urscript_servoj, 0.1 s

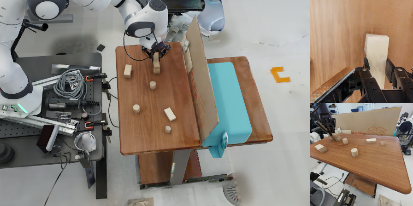R joints 17 33 -1 -108 2 141 102, 604 185 50, -1 2 -100, 100 5 -1, 29. Camera 550 -757 1226, 3 51 -86, 100 -5 0
servoj([0.3026, 0.5776, -0.0134, -1.8869, 0.0435, 2.4621, 1.7759])
rq_move(171)

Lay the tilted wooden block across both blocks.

servoj([0.3101, 0.5744, -0.0261, -1.9010, 0.0235, 2.4763, 1.7800])
rq_move(255)
